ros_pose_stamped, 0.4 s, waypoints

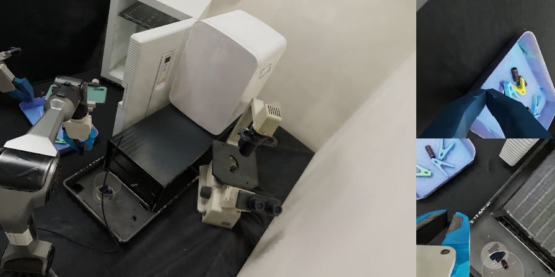R 303 -63 117, 25 16 -96, 69 -72 6, 11. L 329 276 47, 46 -37 -81, 53 -61 59, 0. Camera -109 -565 900, 71 23 -67, 57 -75 35
right_pose: {position: {x: 0.3029, y: -0.0629, z: 0.1171}, orientation: {x: -0.916, y: -0.372, z: -0.146, w: 0.027}}
right_gripper: {position: 0.0109}
left_pose: {position: {x: 0.3288, y: 0.2760, z: 0.0472}, orientation: {x: 0.885, y: 0.346, z: 0.154, w: 0.271}}
left_gripper: {position: 0.0000}

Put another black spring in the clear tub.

right_pose: {position: {x: 0.2978, y: -0.1815, z: 0.1114}, orientation: {x: -0.979, y: -0.157, z: -0.127, w: 0.018}}
right_gripper: {position: 0.0000}
left_pose: {position: {x: 0.3275, y: 0.2776, z: 0.0443}, orientation: {x: 0.887, y: 0.347, z: 0.154, w: 0.262}}
